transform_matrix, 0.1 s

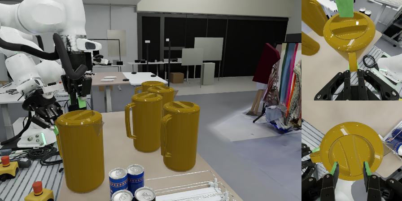R 284 -255 312, 0 0 -100, 63 -78 0, 43. L 203 -185 189, 47 -43 -77, -67 -74 0, 20. Camera 352 -964 503, 24 93 -26, 97 -25 0
right matrix: 0.779 0.627 0.003 0.284 0.627 -0.779 -0.003 -0.255 0.000 0.004 -1.000 0.312; gripper: 0.043
left matrix: 0.572 -0.670 0.473 0.203 -0.518 -0.742 -0.426 -0.185 0.637 -0.002 -0.771 0.189; gripper: 0.020

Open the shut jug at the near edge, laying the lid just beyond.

right matrix: 0.758 0.652 0.003 0.284 0.652 -0.758 -0.003 -0.255 0.000 0.005 -1.000 0.311; gripper: 0.044
left matrix: 0.571 -0.671 0.474 0.203 -0.518 -0.742 -0.426 -0.185 0.637 -0.002 -0.771 0.189; gripper: 0.000
